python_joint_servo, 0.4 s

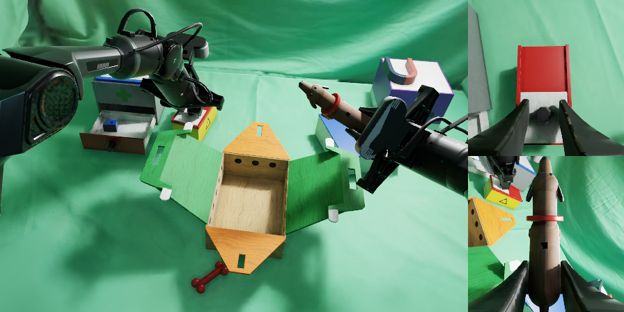R joints 10 83 -33 -42 -34 -18, 367 -142 191, 80 52 -31, 56 -45 70, 30. L joints -17 122 -96 7 34 -8, 527 150 74, 53 -12 -84, -23 -97 0, 30. Camera -130 16 575, 72 5 -69, 10 -99 4
right.servo_j([0.175, 1.447, -0.578, -0.742, -0.593, -0.312])
right.gripper.move(0.030)
left.servo_j([-0.291, 2.133, -1.667, 0.127, 0.588, -0.138])
left.gripper.move(0.030)

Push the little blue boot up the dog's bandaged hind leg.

right.gripper.move(0.000)
left.servo_j([-0.254, 2.070, -1.686, 0.119, 0.700, -0.152])
